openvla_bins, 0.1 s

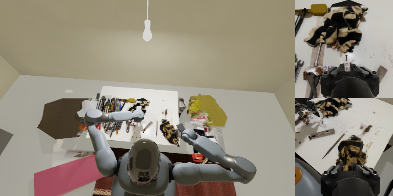R 217 307 1297, -28 14 95, 85 -42 31, 24. L -79 214 1462, 0 24 97, 100 7 -2, 17. Camera 1376, 1 -56 -83

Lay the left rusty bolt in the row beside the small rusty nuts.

128 128 128 128 128 128 61 128 127 130 128 128 128 46
